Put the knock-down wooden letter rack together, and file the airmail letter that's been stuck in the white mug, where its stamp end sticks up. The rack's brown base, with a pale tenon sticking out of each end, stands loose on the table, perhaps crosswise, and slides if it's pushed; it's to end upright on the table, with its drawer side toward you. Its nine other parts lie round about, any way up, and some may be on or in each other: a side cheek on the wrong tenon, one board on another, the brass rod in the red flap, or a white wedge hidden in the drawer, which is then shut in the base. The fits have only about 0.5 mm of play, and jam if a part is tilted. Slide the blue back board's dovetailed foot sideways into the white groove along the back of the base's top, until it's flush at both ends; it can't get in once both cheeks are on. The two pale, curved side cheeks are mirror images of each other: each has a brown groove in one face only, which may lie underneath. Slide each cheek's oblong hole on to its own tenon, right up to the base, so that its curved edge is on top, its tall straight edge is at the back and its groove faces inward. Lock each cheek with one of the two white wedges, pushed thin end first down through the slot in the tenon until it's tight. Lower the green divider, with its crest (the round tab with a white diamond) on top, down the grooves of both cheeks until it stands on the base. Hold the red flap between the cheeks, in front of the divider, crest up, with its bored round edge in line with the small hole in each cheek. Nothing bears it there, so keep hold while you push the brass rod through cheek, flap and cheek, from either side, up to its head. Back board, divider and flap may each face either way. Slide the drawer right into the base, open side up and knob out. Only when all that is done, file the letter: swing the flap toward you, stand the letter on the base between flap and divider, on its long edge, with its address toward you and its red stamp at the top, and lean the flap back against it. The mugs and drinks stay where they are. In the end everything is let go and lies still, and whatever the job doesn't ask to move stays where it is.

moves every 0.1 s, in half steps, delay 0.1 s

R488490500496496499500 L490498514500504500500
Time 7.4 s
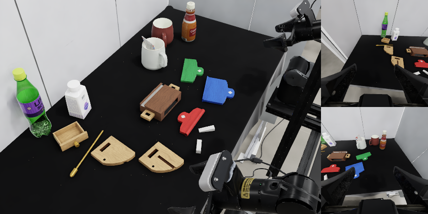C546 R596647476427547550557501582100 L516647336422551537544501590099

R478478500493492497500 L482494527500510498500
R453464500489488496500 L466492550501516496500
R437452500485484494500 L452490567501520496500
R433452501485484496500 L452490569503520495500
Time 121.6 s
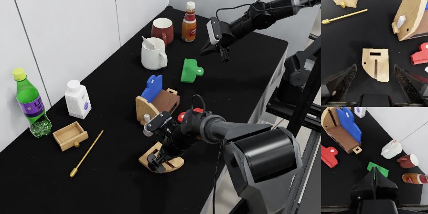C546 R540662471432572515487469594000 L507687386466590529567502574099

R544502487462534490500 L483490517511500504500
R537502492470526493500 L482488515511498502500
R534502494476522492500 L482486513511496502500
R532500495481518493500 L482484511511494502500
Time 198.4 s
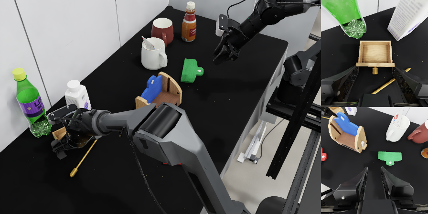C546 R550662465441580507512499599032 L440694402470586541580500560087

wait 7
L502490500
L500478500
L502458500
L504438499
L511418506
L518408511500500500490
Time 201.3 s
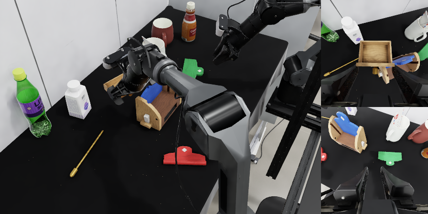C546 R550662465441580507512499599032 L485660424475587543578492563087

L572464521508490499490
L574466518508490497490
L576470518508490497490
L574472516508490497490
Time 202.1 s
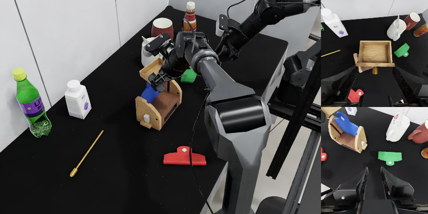C546 R550662465441580507512499599032 L512654432477585548572483567087

L573512500501490494490
L571520500499490494490
L562532494497490494490
L557546487491490493490
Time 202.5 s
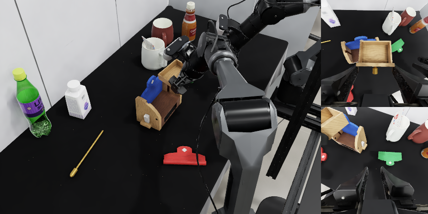C546 R550662465441580507512499599032 L524657432478586547569480569087

L548554484489490496490
L537562480485490496490
L528570473482490499490
L520570472480490499490
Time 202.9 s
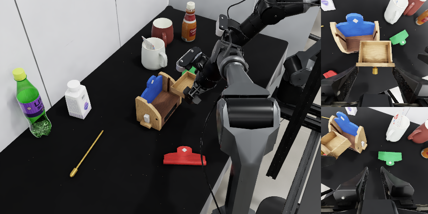C546 R550662465441580507512499599032 L534668428480590539565483574087

L509570468478492502490
L501566467478492502490
L495554470482494503490
L490544473484494503490
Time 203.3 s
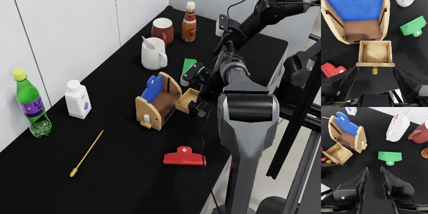C546 R550662465441580507512499599032 L536678424480594529563490577087

L486536478486494502490
L483530483488496502490
L484522486490496502490
L482518489492496501490
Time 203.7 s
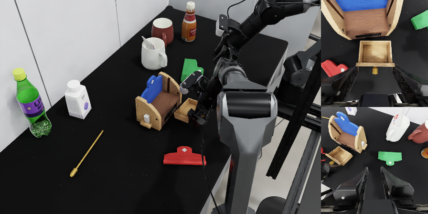C546 R550662465441580507512499599032 L535684421479595522561495579087

L484516490492496501490
L484518490492496501490
L484516490494498503490
L483514495494498503490
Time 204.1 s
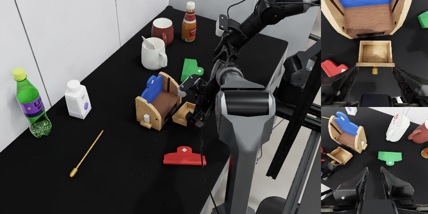C546 R550662465441580507512499599032 L534687419479596519561497580087

L482512499
L480506503
L483502507
L487498506
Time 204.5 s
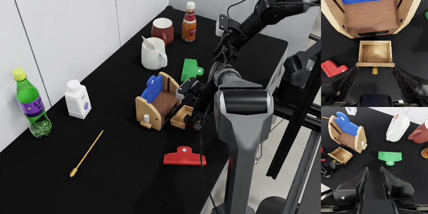C546 R550662465441580507512499599032 L533689419479596517560499580087

L489496506
L491494508
L491494508
L491494508
L493494507
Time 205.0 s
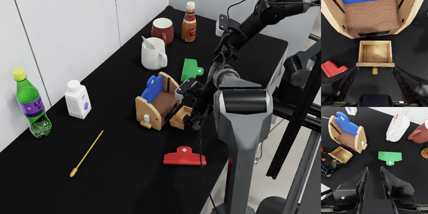C546 R550662465441580507512499599032 L532689419479596517560499580087

L495496505
L496498501
hold
hold
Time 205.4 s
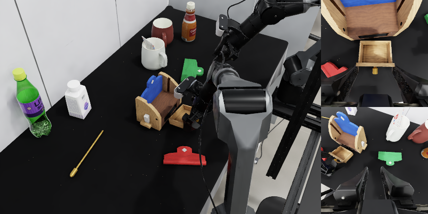C546 R550662465441580507512499599032 L532688420479596517560499580087

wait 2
L498500500
L494502503
L491504506
L487506508
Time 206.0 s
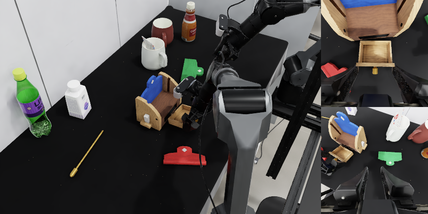C546 R550662465441580507512499599032 L531688420478596517560499580087

L485504509
L487504508
L491500508
L493500505
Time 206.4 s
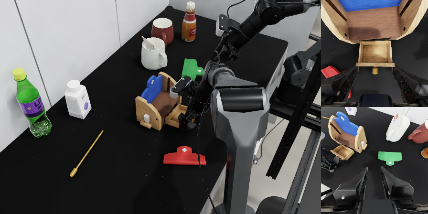C546 R550662465441580507512499599032 L528689421478596517560500580087

L496496501
L497494494
L499492492500500500490
L499492492
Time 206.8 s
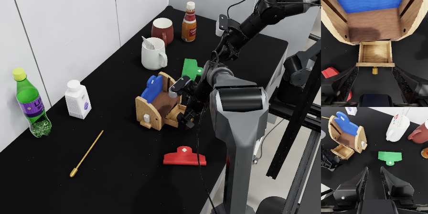C546 R550662465441580507512499599032 L528689421478596517560500580087

L501492494502498502490
L502496498505498503490
L502502498508496509490
L502506498508494511490
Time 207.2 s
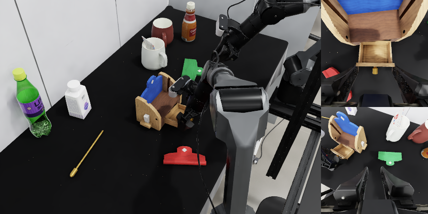C546 R550662465441580507512499599032 L527689421476595518560500580087

L500508500508492513490
L500510500510492513490
L500510500510492514490
L498510500510492514490
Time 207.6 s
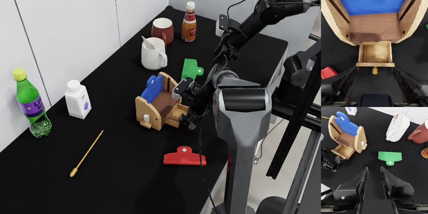C546 R550662465441580507512499599032 L528690422468592522556500583087

L498510500509492515490
L498510502509492515490
L498508502508494513490
L496508503508496511490
